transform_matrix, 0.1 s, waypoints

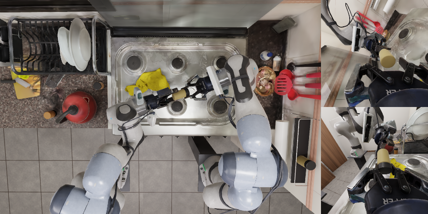R 442 -98 203, -38 89 -25, 92 33 -21, 43. L 439 -58 219, 29 -92 -25, -50 8 -86, 87. Camera 507 18 1372, -11 0 -99, 0 -100 0
right matrix: 0.099 0.919 -0.381 0.442 0.310 0.335 0.890 -0.098 0.945 -0.207 -0.252 0.203; gripper: 0.043
left matrix: -0.814 -0.505 0.287 0.439 -0.375 0.080 -0.924 -0.058 0.443 -0.860 -0.254 0.219; gripper: 0.087

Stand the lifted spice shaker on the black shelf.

right matrix: 0.099 0.922 -0.374 0.447 0.320 0.326 0.889 -0.120 0.942 -0.208 -0.263 0.211; gripper: 0.003
left matrix: -0.818 -0.501 0.283 0.432 -0.370 0.083 -0.925 -0.034 0.441 -0.861 -0.253 0.226; gripper: 0.088
